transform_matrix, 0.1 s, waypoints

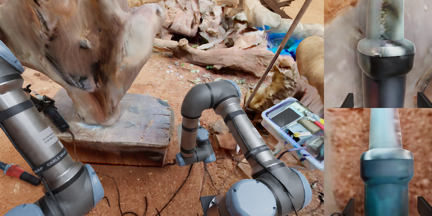R 533 -393 -266, 32 -13 -94, -37 -93 0, 87. L 625 491 59, 21 -34 -92, 59 -71 39, 88. Camera -113 1 886, 66 -13 -74, -13 -99 6
right matrix: 0.873 -0.369 0.318 0.533 -0.345 -0.930 -0.129 -0.393 0.343 0.003 -0.939 -0.266; gripper: 0.087
left matrix: 0.783 0.585 0.211 0.625 0.620 -0.709 -0.335 0.491 -0.047 0.393 -0.918 0.059; gripper: 0.088

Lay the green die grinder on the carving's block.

right matrix: 0.871 -0.374 0.320 0.536 -0.350 -0.927 -0.131 -0.394 0.346 0.002 -0.938 -0.277; gripper: 0.080
left matrix: 0.737 0.536 0.412 0.548 0.634 -0.759 -0.148 0.477 0.233 0.371 -0.899 0.114
